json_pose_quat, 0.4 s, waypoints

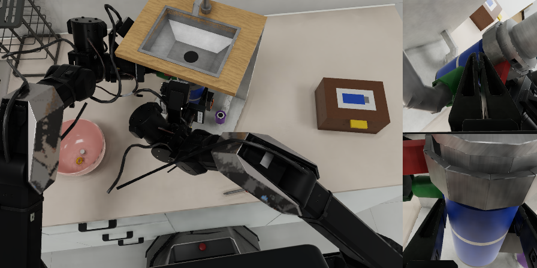R 456 -14 144, 89 -42 -15, -42 -91 1, 56. L 488 38 192, 7 -97 -25, -71 -22 67, 0. Camera 54 20 763, 41 -6 -91, -14 -99 0
{"right": {"position": [0.456, -0.014, 0.144], "rotation": [0.146, 0.742, -0.160, 0.634], "gripper": 0.056}, "left": {"position": [0.488, 0.038, 0.192], "rotation": [0.554, 0.737, -0.284, 0.261], "gripper": 0.000}}

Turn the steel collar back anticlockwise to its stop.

{"right": {"rotation": [0.145, 0.741, -0.161, 0.635], "gripper": 0.044}, "left": {"position": [0.479, 0.039, 0.195], "rotation": [0.561, 0.734, -0.289, 0.252]}}
